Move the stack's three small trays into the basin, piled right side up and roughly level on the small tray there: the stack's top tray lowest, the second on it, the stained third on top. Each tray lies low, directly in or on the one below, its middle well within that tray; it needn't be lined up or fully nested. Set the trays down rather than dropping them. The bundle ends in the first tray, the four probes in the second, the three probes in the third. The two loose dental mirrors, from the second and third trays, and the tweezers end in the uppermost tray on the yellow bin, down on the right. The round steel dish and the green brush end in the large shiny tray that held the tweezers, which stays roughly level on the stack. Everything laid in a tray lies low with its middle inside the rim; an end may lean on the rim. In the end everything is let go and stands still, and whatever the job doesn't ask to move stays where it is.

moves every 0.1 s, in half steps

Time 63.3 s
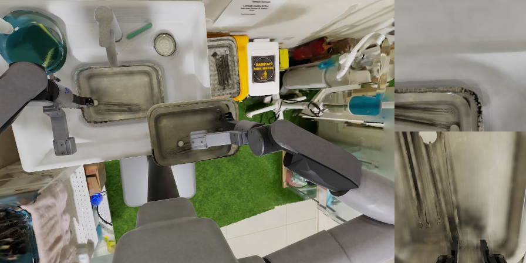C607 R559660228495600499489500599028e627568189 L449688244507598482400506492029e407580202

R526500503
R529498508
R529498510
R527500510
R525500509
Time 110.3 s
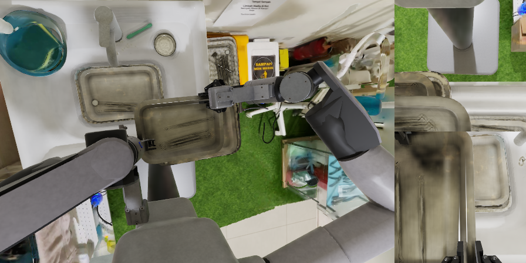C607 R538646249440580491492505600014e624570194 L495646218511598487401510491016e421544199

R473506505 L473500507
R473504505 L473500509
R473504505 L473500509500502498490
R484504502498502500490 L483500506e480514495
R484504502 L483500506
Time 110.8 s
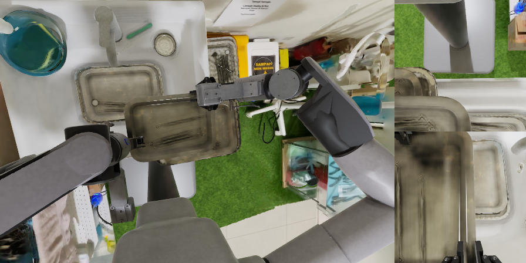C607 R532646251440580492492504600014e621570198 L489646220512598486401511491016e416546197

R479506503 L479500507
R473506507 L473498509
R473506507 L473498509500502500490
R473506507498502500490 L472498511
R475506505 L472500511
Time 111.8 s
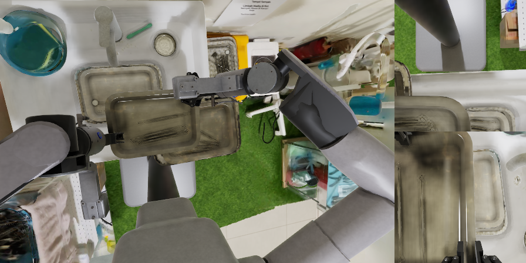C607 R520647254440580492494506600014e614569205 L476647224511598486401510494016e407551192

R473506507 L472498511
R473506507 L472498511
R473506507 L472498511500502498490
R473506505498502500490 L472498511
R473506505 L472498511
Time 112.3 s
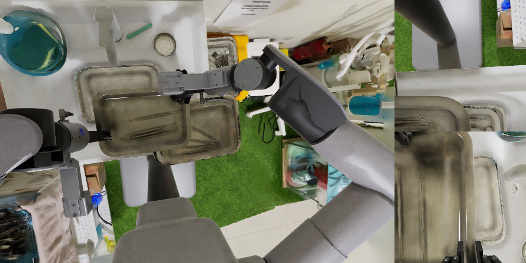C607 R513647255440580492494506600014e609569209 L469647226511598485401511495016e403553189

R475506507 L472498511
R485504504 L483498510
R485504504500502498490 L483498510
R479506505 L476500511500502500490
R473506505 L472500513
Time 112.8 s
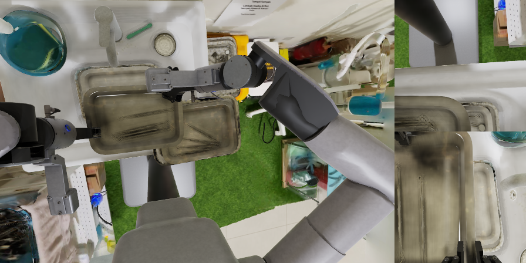C607 R508647257440580493495506600014e606569212 L464647227512598485401511495016e401555187

R473506505498502500490 L472498511
R473506505 L472498511
R473506507 L472500513
R473506507 L472500513500502500490
R473506505498502498490 L470498510
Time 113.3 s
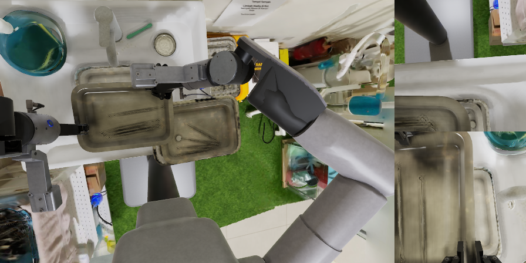C607 R501647259440580493496506600014e601570215 L457647230511598485401511496016e399556184

R484506502 L483498508e489514493
R483504504 L483500508e489514493
R479506505 L479500509
R473506505498502500490 L472498511
R473506505 L470500510500502498490
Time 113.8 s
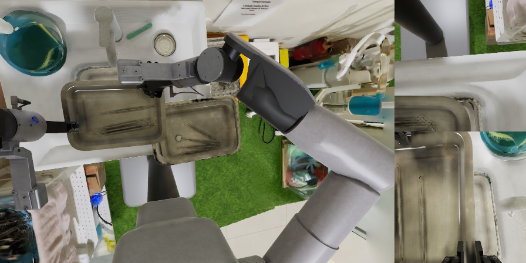C607 R495647260441580493497507600014e595571218 L450647231511598484401511497016e397559182

R473504505 L472500513
R473506507 L472500513
R473506507500502500490 L472500511
R473506505 L472498511
R484506502 L483498508
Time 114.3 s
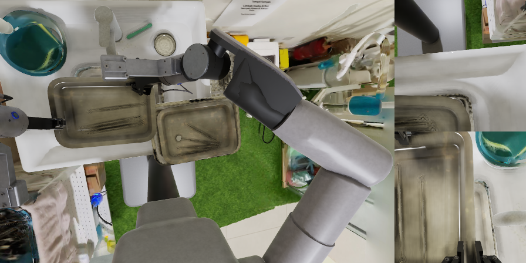C607 R488647262440580494498506600013e590572220 L443647233512598484401511497016e395561181

R484510502 L483504508500502500490
R479514503498502498490 L479508509
R475516505 L474510511
R475516505 L474510511
R475516505 L474510511
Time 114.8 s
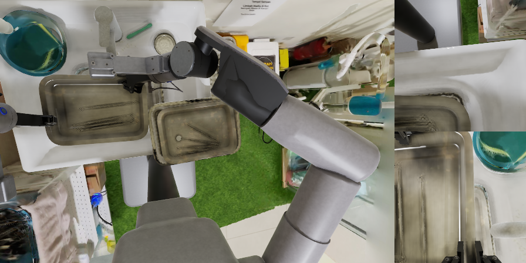C607 R483650263441580494499506600013e585573222 L437650235511598484401511498016e394562180

R475516505498502500490 L474510511
R475518505 L474510511500502498490
R481514504 L481508508
R492522501 L491514505
R498530500 L498522504
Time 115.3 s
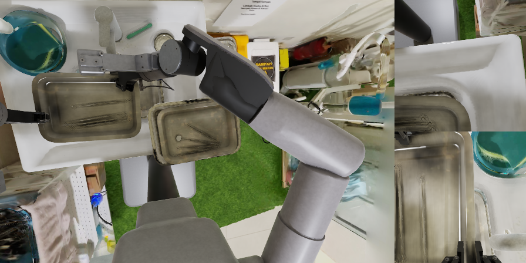C607 R478653264441580494500507600013e580576224 L433653237511598484401511499016e394565181

R500536498 L502528502
R502536500 L502530502
R502536500 L502528502
R500536498 L502528502
R500538498 L502528502
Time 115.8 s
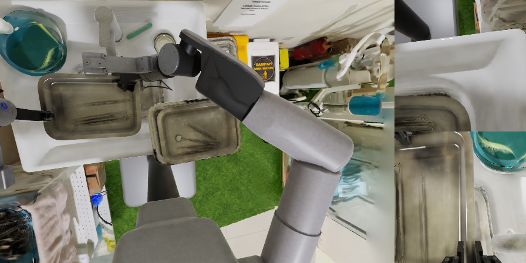C607 R478660264441580494500507600013e579580224 L433661237511598483401511500016e393570182

R502536498498502498490 L502528502
R502536498 L502528502
R502536498 L504528502
R502536498 L504528502
R504536499 L504528502
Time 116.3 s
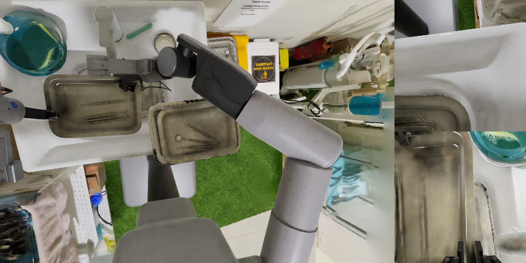C607 R478667265441581494500507600013e578583224 L433667237512598483401512499016e393573183

R504538501 L504528502
R502538498 L504528502
R504538499 L504528502
R504536499 L504528502
R508534503498498500490 L509526505e512500520
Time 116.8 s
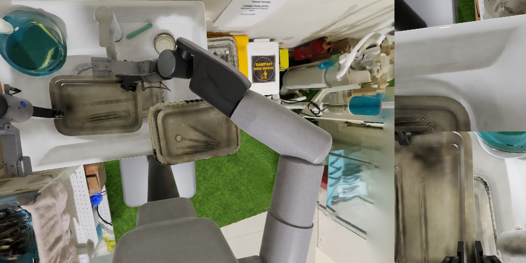C607 R479675265441580494500508600013e576588225 L433676237512598483401512499016e394577186

R513532508 L515524508498498500490e515496524
R515530508498498498490 L517520508
R515532508 L517522508500498500490
R513532508498498498490 L517524508500496498490
R515532508 L517522508
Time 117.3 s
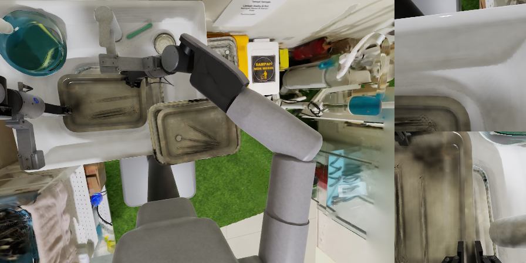C607 R482681268441581492498508600013e574591225 L437682239512598483401512497016e397578190

R517532508498498500490 L519522509
R515528506 L517518508500498500490
R515526508498498498490 L519516509498498500490
R517526510498496498490 L521516511498496498490
R519528512 L523518511
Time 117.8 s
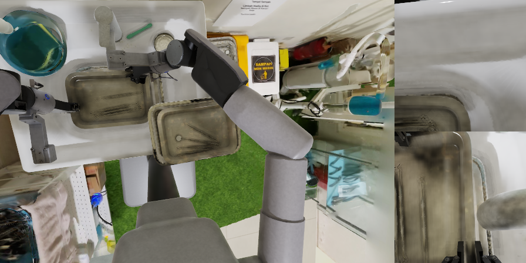C607 R485686271441580490495509599013e571595224 L441686241513598482401512494016e400580195

R521528511500496498490 L523518511500496500490
R523526511 L525518511
R521528511498496498490 L523518511500496498490
R519528511 L523518511
R519526512 L521514511e518504518
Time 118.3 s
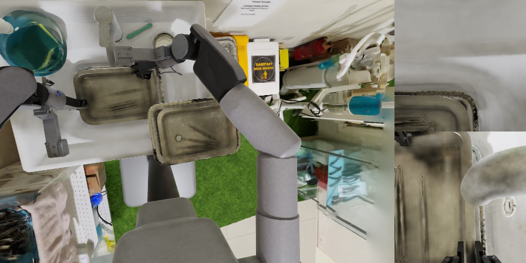C607 R490691274442580488492510599013e568599224 L446691243514598483401512491016e403583199

R513530506 L515518510
R508534503 L507524507
R504534499 L505526505
R504524499500498498517 L504514502500498500515
R504512499500498498517 L504502502500498500515
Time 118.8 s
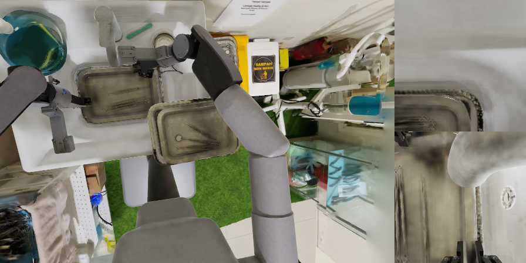C607 R491696276442581488492509599020e564604223 L448696244514598483401512491022e406584201

R502508496498500498513 L504498502500500500512
R503508494 L504498502
R503508494 L504498502
R503508494 L504498502
R502508496 L504498502
R507496495 L504486501
R511486493 L502474498
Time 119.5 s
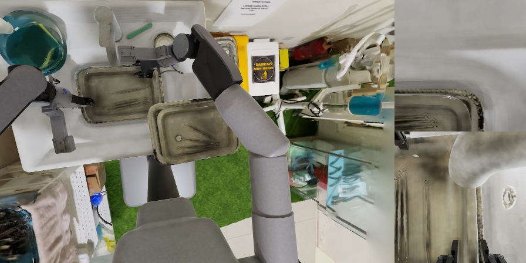C607 R491695275443581487492510599028e565603223 L448695244514598483401512490029e406584201

R513478496 L502468498
R512476498 L500470498
R513474496 L502470496
R512474498 L502470496
R512474498e528488500 L502470498
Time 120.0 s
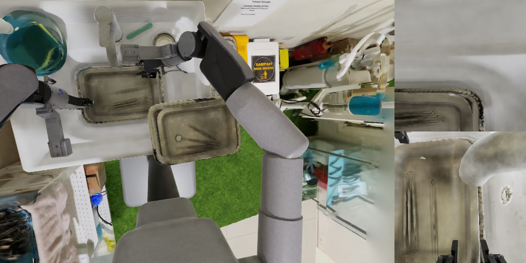C607 R494688275443581487492510599028e571597224 L449687244514598483401512490029e404580199

R510474497e528488500 L500470498
R504484497 L500482498
R502498496 L500492498
R502504496
R502506496
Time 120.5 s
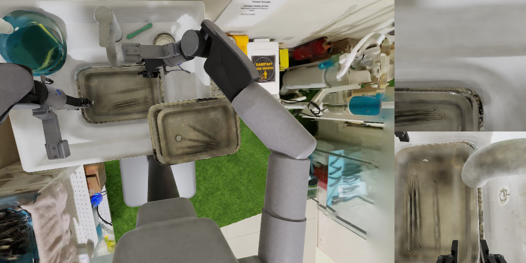C607 R495685275443581488492510599028e574596224 L449684243514598483401512491029e404578198

R502506496
R502506496
R502504496
R502504498
R502506498
R502506498
R500506498
R500506498
R501506496
R502506496
R502506496
R507502495e506498499
R521496495501498496500e516488500
R543484494501498492500e533474498
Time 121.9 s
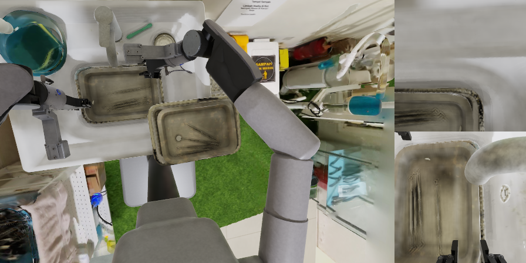C607 R496684274443581487492510599028e576595224 L449684243514598483401512491029e403578198

R564472490500498486500e547462496
R580460486500498484500e560450492
R587448479500500484500e571442485
R597442470502500482500e580436474
R600436461502498482500e583434464
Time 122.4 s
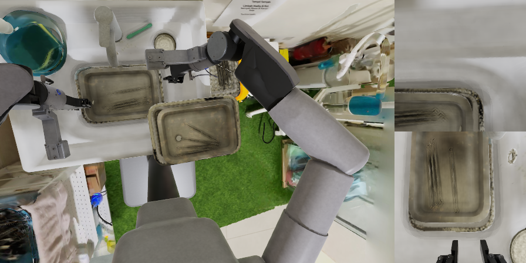C607 R518671268456589487492510599028e594580219 L449684243514598483401512491029e403578198

R599432450502498482500e587434453
R592430441504500484500e586440443
R584432430506500487500e585446434
R574434425506500489500e580456428
R562440423505500491500e572468427
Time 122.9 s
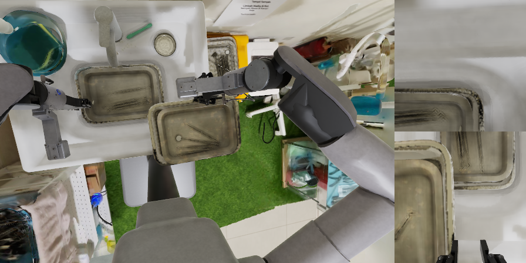C607 R539654252468594491493507599028e614567205 L449684243514598483401512491029e403578198

R550448426507500491500e564478426
R540458429509498493500e553486430
R529466435508498497500e544494437
R521474444506500497500e535500448
R513482459e523502463
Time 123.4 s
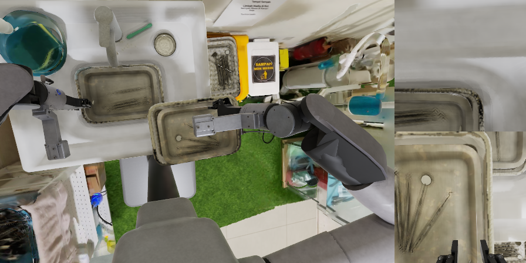C607 R546645238472596497492501600028e625565190 L449684243514598483401512491029e403578198

R507492475502498498500e513502479
R506500489e505502491
R503504494
R502506496
R502506496
R502506496
R502506496
R502506496
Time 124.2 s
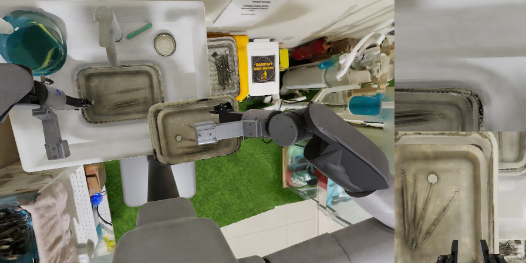C607 R547643235472596498491500600028e627565187 L449684243514598483401512491029e403578198

R502504498
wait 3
R496504498e498500502
R481508491498504502500e493494509
R464514481494506503500e483488520
R455522474492508501500e476482529
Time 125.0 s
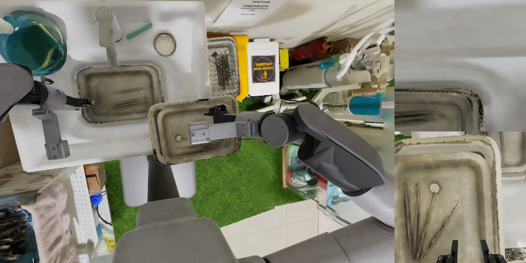C607 R542645233471596496496502600028e625563190 L449684243514598483401512491029e403578198

R452528468490512499500e467476536
R459536458487512494500e463474540
R472542454487514488500e459474539
R484544452488514482500e455474538
R499544447489512478500e455476536
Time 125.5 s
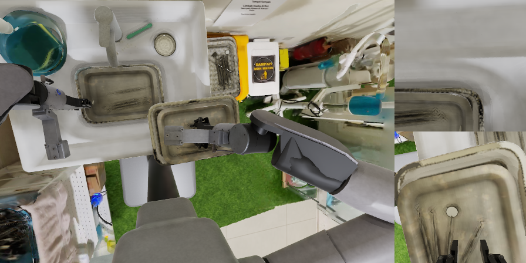C607 R534654223476597491510512599028e616558198 L449684243514598483401512491029e403578198

R510540451491510477500e458480531
R518534456491506479500e462482525
R517524464492504483500e469486518
R513514479498502488500e482492512
R505506493e493496505
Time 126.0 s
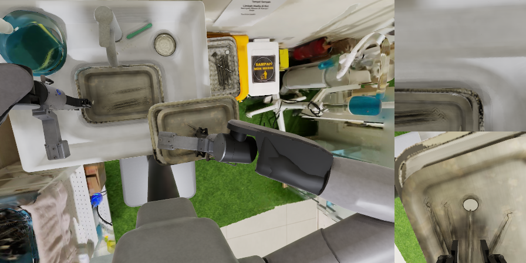C607 R538662214492599486518516597028e608554204 L449684243514598483401512491029e403578198

hold
hold
hold
hold
R498508498496502501482
R498518498494504503482
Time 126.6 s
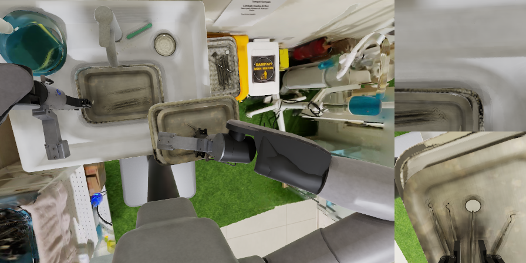C607 R537662213492598484518517597022e608554205 L449684243514598483401512491029e403578198

R502516502496504501489
R502508502
R500508502
R500512502
R500510502
